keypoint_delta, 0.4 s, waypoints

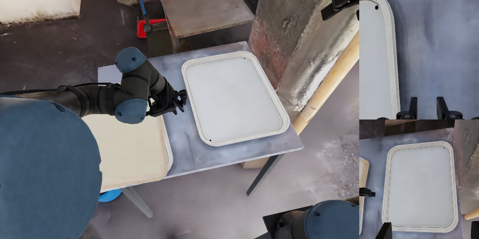R 312 255 419, -28 85 45, 95 20 23, 88. L -48 640 490, 35 93 13, -92 36 -12, 25. Camera 723, -6 82 57, 100 7 0

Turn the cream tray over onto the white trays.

L500496479478503497472515496
